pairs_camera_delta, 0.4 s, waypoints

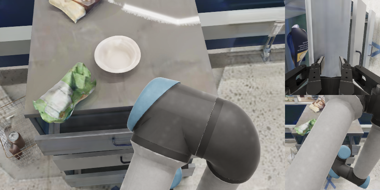R 49 158 1156, -6 -16 98, 7 98 17, 32. Camera 929, 0 -51 -86

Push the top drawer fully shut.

position x=-3 y=-26 z=+14 rotation rx=+2.1 ry=-0.2 rz=+0.1
